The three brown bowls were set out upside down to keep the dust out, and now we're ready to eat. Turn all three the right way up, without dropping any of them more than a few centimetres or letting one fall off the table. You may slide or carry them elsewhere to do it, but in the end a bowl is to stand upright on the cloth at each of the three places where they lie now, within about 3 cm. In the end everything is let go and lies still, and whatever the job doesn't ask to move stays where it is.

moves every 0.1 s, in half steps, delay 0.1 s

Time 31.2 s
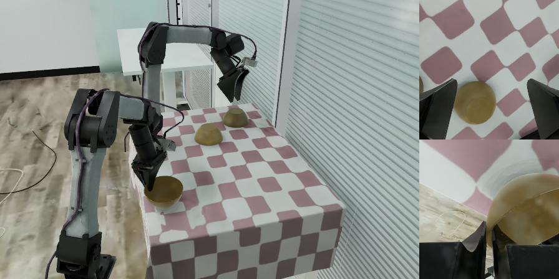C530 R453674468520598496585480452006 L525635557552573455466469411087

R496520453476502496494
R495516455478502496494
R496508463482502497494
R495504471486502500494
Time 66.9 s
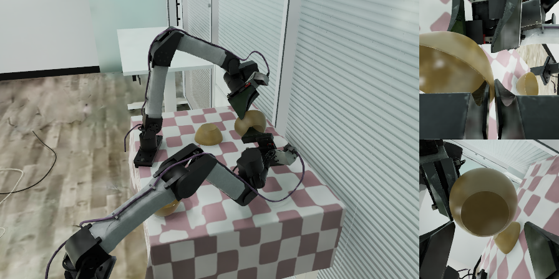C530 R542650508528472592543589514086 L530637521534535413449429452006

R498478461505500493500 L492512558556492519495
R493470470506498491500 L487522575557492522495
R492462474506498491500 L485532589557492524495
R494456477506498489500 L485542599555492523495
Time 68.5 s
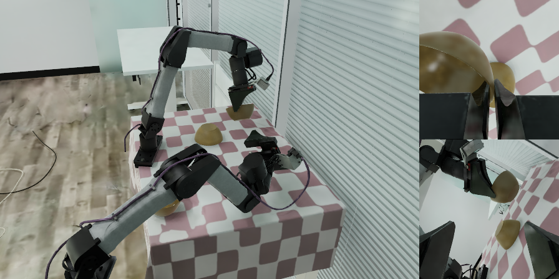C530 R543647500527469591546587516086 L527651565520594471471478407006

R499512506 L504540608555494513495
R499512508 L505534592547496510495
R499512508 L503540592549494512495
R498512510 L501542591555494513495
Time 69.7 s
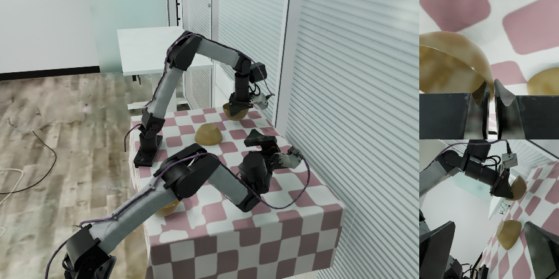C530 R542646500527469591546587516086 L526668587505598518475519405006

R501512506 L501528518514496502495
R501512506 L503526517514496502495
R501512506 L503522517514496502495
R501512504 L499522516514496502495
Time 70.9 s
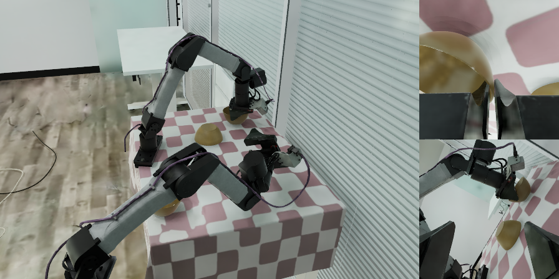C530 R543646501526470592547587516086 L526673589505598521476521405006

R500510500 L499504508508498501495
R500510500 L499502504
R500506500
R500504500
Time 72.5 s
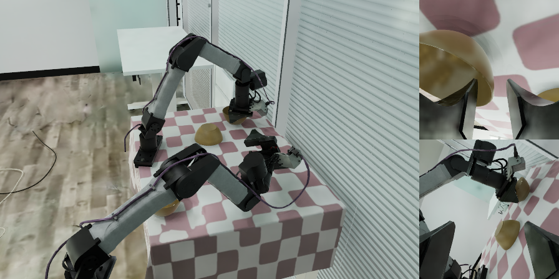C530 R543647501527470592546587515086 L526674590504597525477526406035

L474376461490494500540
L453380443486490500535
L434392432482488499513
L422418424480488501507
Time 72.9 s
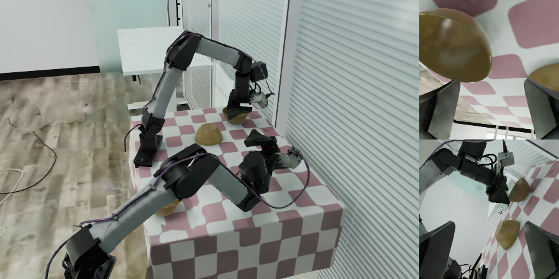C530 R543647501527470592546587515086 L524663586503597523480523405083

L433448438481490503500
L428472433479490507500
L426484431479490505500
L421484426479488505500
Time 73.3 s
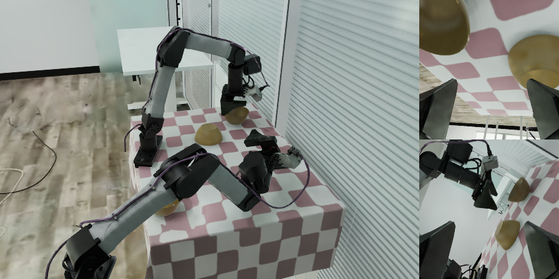C530 R543647501527470592546587515086 L516657579501599516485516402086

L436476436482490499500
L452486449484490497500
L461500457484492497500
L464510461486492500500
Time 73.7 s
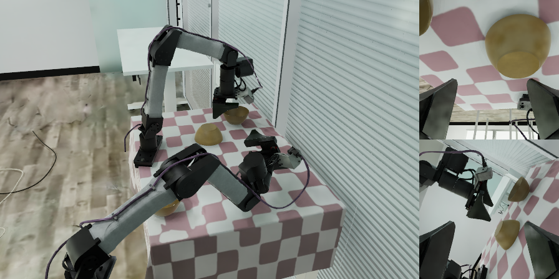C530 R543648501527470592546588515086 L507657572498600509489509401086

L475508469488494498500
L484500475491494492500
L491496480493496491500
L493494483494496489500
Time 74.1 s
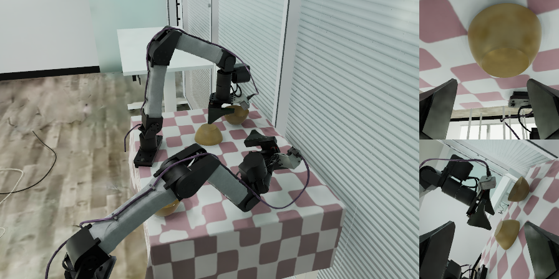C530 R543648501527470592546588515086 L502661568494600504492503400086

L494494485493496491500
L492494485493496491500
L492492485493496491500
L494490489495496491500
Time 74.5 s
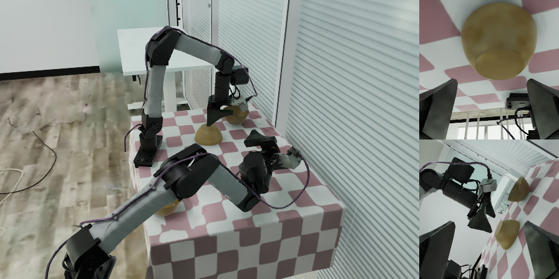C530 R543648501527470592546588515086 L501663566494600501493501400086

L497486491495496491500
L501484494497498491500
L499482494497498491500
L499482494497498491500
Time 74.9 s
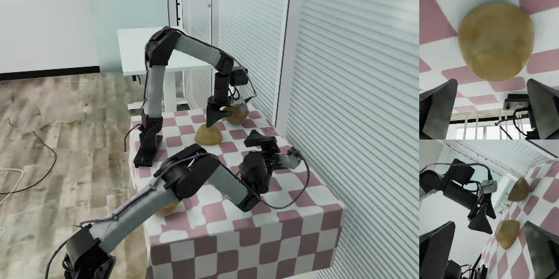C530 R543648501527470592546588515086 L501664566494600501494500400086

L499482494497498491500
L499486494497498493500
L497492495
L494498497
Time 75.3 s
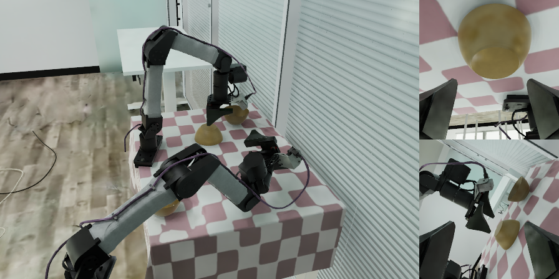C530 R543648501527470592546588515086 L501661565499600500494500400086

L494500499
L494500501
L496500501
L496500499
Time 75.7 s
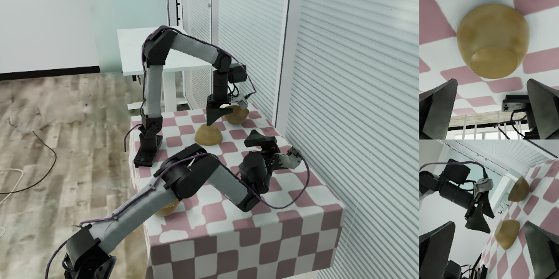C530 R543648501527470592546588515086 L501661565499600499494499400086

L496500499
L496500499
hold
hold
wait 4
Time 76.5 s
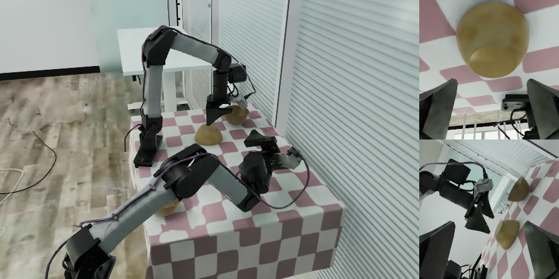C530 R543648501527470592546588515086 L501661565498600499494499400086

hold
L500514500
L498524498
L500532498502502500500
L510530502
L517528505505502493500
L519526505505502493500
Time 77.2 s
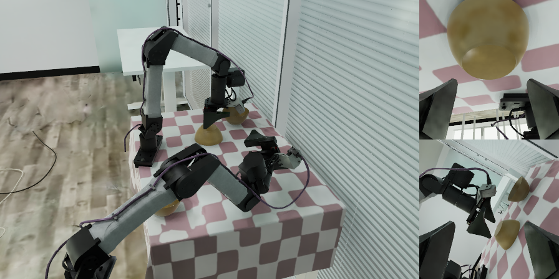C530 R543648501527470592546588515086 L498665563495600498494497400086

L519526505505502495500
L521526506505502495500
L519526505505502495500
L517524505
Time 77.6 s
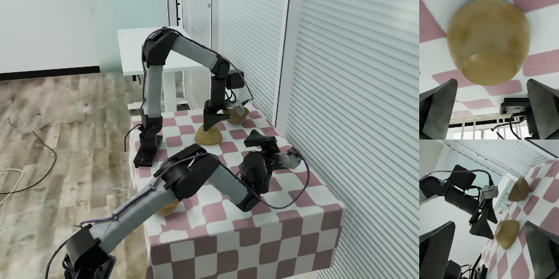C530 R543648501527470592546588515086 L498667564496600498495498400086

L515518505
L517514505
L515514505
L515514505
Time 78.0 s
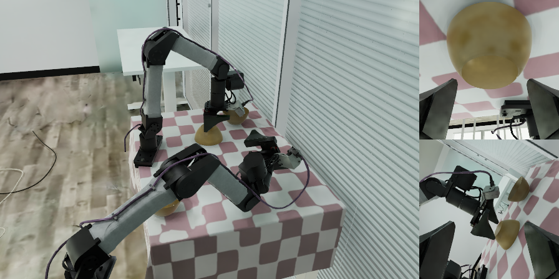C530 R543648501527470592546588515086 L498668564497600498495498400086

L515514505
L512512504
L508510501
L504506501
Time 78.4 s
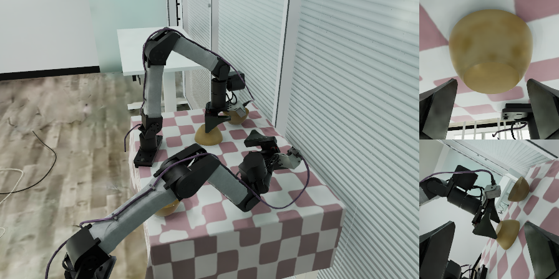C530 R543648501527470592546588515086 L500669564498600499494499400086

hold
hold
hold
hold
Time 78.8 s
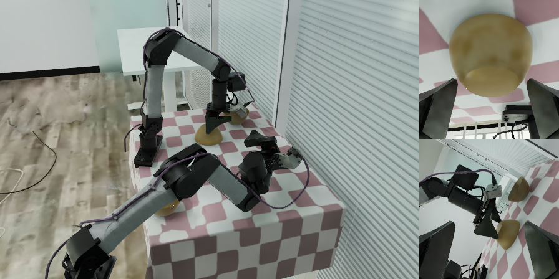C530 R543648501527470592546588515086 L500670564499600499494499400086

L498500500500500502460
L498500500500500502460
L498500500500500500460
L498502500500500500460
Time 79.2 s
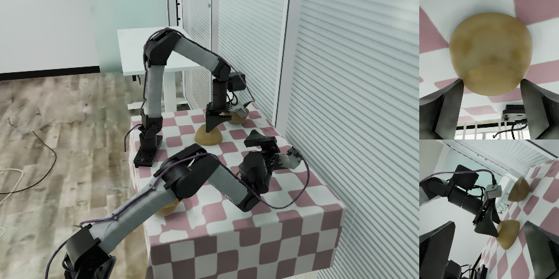C530 R543648501527470592546588515086 L500670564498600500494500400070

L498502500500500500460
L500502500500500500460
L498496500
L500490500
L498480500
L500468500
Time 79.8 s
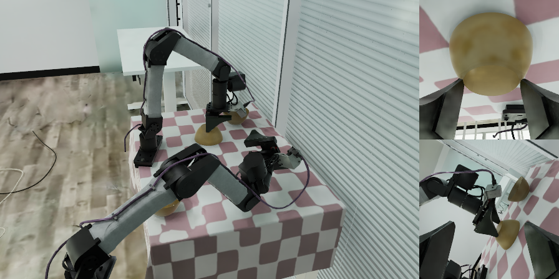C530 R543648501527470592546588515086 L500669564498600500494500400069

L500454500
L500438500
L495434481
L486436461
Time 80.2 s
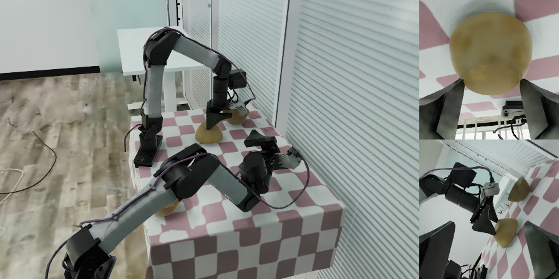C530 R543648501527470592546588515086 L501666564498600500494500400069

L475446433
L469454420
L465466421
L459478420
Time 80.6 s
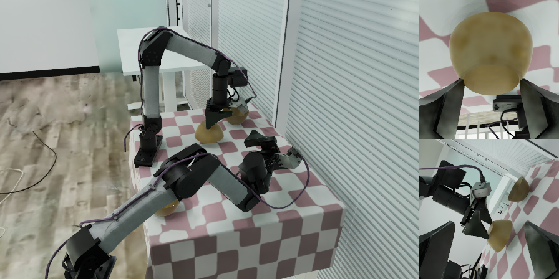C530 R543648501527470592546588515086 L500661554499600500491500400069

L461482420498494502490
L461482416498494502490
L462484414498492500490
L462486412498492500490
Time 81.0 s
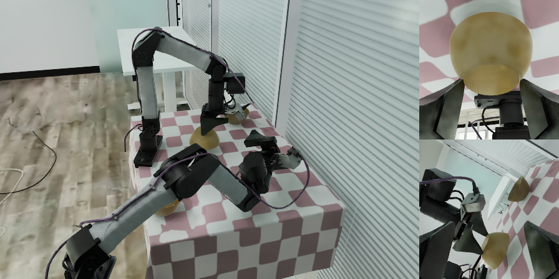C530 R543648501527470592546588515086 L496661541498600500489500401069

L462488414498490500490
L464490415498490500490
L463492417498488498490
L466494423498488498490
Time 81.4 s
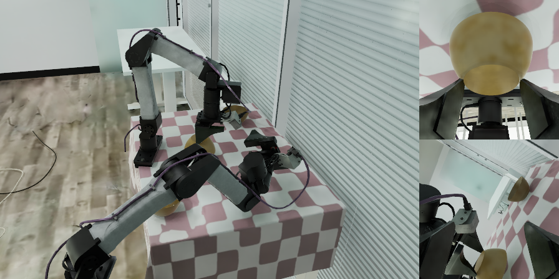C530 R543648501527470592546588515086 L492662527496600501488500401069

L473498431496488497490
L482498440497488495490
L487500447497490495490
L494498464497492495490
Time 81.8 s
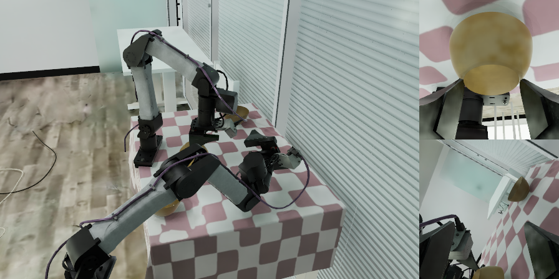C530 R543648501527470592546588515086 L487663515496600502489501401069

L496506473497492495490
L497512481496492497490
L497516481496496497490
L499514484
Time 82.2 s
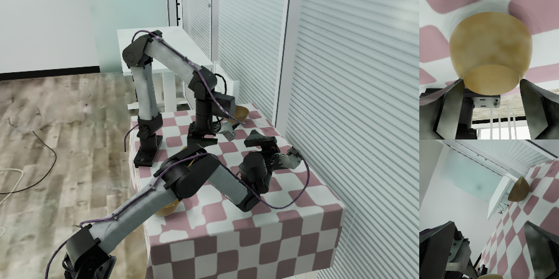C530 R543648501527470592546588515086 L486665512497600502491501400069

L502514486
L504514490
L503512492
L503510494
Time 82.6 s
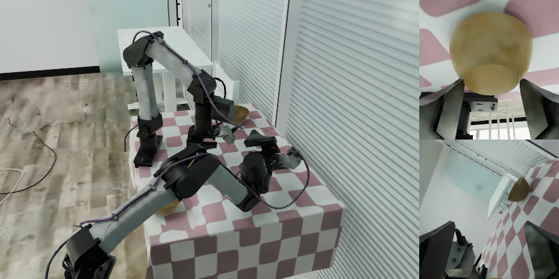C530 R543648501527470592546588515086 L485667511497600501492501400069

L503510494
L503506494
L501502494
L501502494
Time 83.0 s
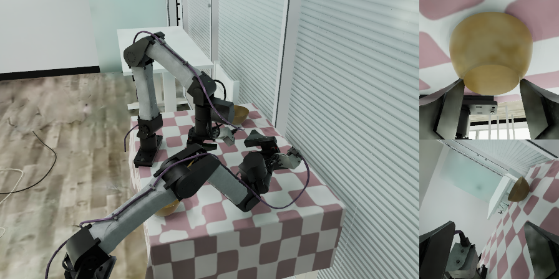C530 R543648501527470592546588515086 L485669511497600501492501400068

L501502494
L501502494
L501502494
L501502494
L503502496
hold
L500502498498500500519
L500502498498500500519
L500500498498500500518
L500496498
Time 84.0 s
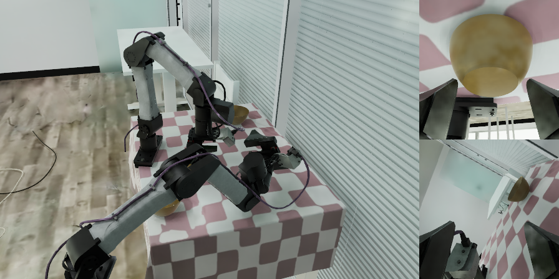C530 R543648501527470592546588515086 L486670510498600501492501400086

L500494498
L498496498
L498496498
L500472498
L500448500
R498500500487498494500 L500428500
R494502501471494489500 L499420504
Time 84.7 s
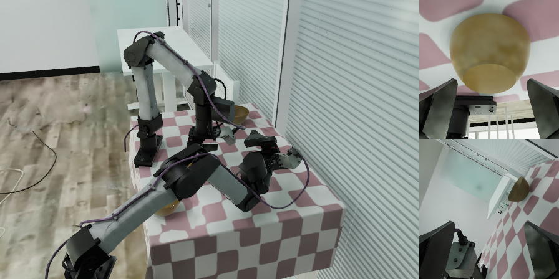C530 R543648501527470592546587515086 L487667510498600500492500400086

R485502504458492485500 L494426513498498500500
R479484505449490479500 L493434519494498499500
R469458505450488473500 L496438524487496496500
R459452505448488471500 L503440529479496490500
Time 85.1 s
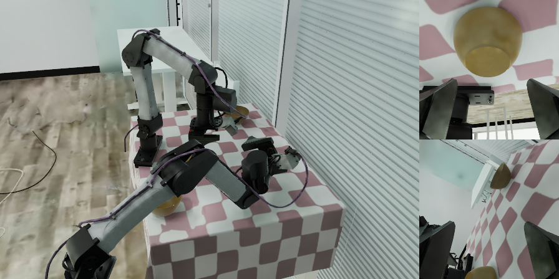C530 R541654502524487596550587499086 L488658510500600498494498400086

R442470506446486473500 L511438532474496487500
R425492512443486478500 L515438531470500485500
R413506512441484480500 L521438534468500483500
R407508509440486482500 L523440534469502481500
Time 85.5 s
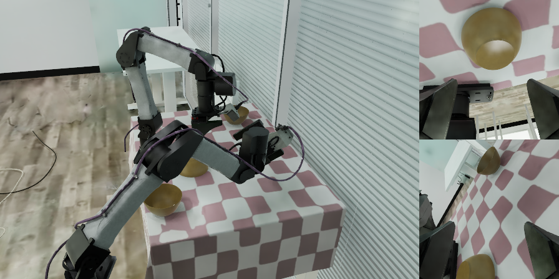C530 R534649504519507598563576483086 L490651515505599487500487401086

R406504503441490480500 L524440537467504480500
R405500498441492478500 L529440535467506480500
R433496489456496484500 L519452521474508484500
R433498487456496484500 L519456521477508482500
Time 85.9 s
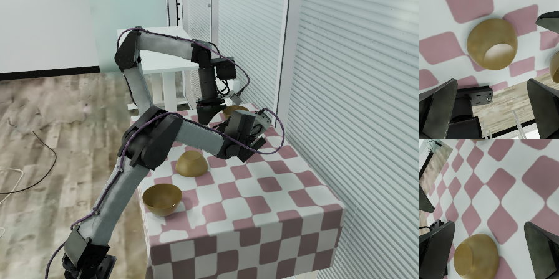C530 R519651509514530594572563469086 L495645523514595473503473404086

R432500484454498484500 L518458523474508484500
R444492482462500487500 L517462521478504484500
R435476489460496483500 L524460526476504484500
R428468494457494479500 L524462526472504483500
